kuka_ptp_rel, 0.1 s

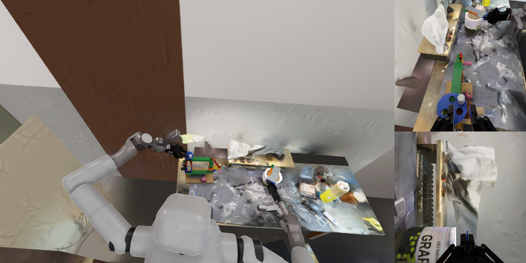R joints -43 62 17 -84 -43 -27 -36, 424 -477 145, 95 31 -1, 0 1 100, 2. L joints -118 52 117 -96 -82 20 -44, 470 59 320, 15 -80 -58, -98 -19 0, 24. Camera -102 -39 1193, 65 4 -76, 8 -100 2

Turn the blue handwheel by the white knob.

R: PTP_REL {A1 0.02, A2 -0.43, A3 -0.11, A4 -0.36, A5 0.09, A6 0.98, A7 0.47}
R: GRIP(0.0)
L: GRIP(25.2)
